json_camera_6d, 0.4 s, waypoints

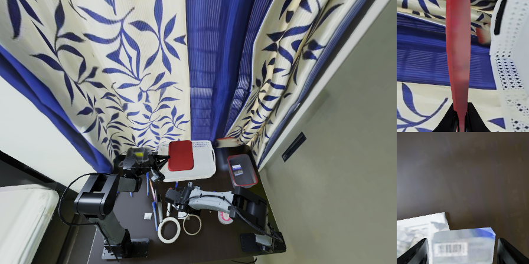R -36 392 812, 3 52 85, 98 14 -13, 58. L -164 140 837, 89 -34 29, 0 64 76, 9. Camera 901, 0 -63 -78
{"right": {"position": [-0.036, 0.392, 0.812], "rotation": [0.187, -0.842, 0.506, 0.982, 0.142, -0.126], "gripper": 0.058}, "left": {"position": [-0.164, 0.140, 0.837], "rotation": [0.451, 0.683, -0.575, 0.000, 0.644, 0.765], "gripper": 0.009}}

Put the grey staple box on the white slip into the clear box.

{"right": {"position": [-0.036, 0.392, 0.812], "rotation": [0.186, -0.842, 0.506, 0.982, 0.141, -0.125], "gripper": 0.032}, "left": {"position": [-0.164, 0.140, 0.837], "rotation": [0.451, 0.682, -0.576, 0.000, 0.646, 0.764], "gripper": 0.000}}
